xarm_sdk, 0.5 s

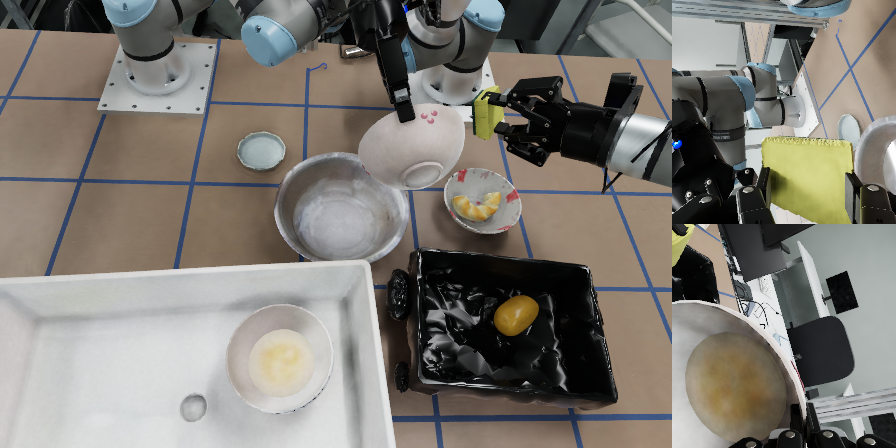R 451 142 374, 92 25 -32, 37 -25 89, 6. L 402 282 335, -58 -74 -34, 19 28 -94, 47. Camera 870 18 798, -50 6 -86, 1 100 6
right.set_servo_cartesian([450.9, 141.8, 374.0, 109.5, -18.7, 98.7])
right.set_gripper_position(58)
left.set_servo_cartesian([401.9, 281.6, 334.6, -109.8, -1.4, 142.3])
left.set_gripper_position(456)

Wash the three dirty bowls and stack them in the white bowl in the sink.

right.set_servo_cartesian([441.3, 145.3, 374.9, 103.4, -15.3, 103.5])
right.set_gripper_position(1)
left.set_servo_cartesian([401.9, 279.6, 325.1, -104.8, -2.8, 144.9])
left.set_gripper_position(69)
